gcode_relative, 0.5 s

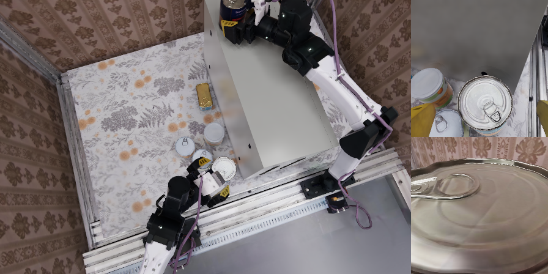R 532 -77 388, 79 57 -20, 58 -81 0, 74. L 144 94 178, 30 -84 -46, -95 -30 -7, 92. Camera 76 153 1006, 23 -8 -97, -31 -95 0

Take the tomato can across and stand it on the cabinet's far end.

T1 G91 G1 X2.4 Y0.4 Z-27.6 A-2.1 B6.2 C-0.3 S93.0
T2 G91 G1 X0.3 Y0.2 Z-0.1 A0.0 B0.0 C0.0 S93.0
